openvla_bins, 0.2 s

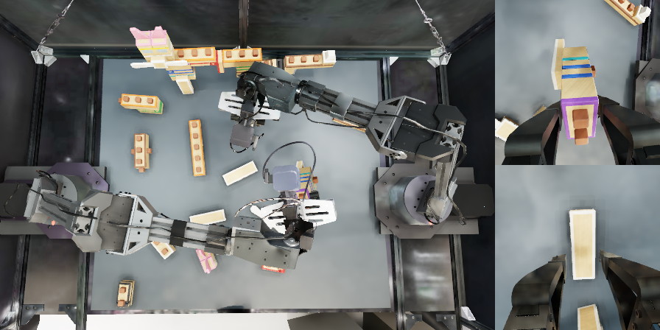R 4 -118 814, -5 29 95, -98 -19 1, 33. L 134 73 699, 29 -37 88, 91 -17 -37, 31. Camera 850, 2 -11 -99

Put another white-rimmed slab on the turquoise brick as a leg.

127 129 130 128 128 128 163 128 128 128 128 128 128 0
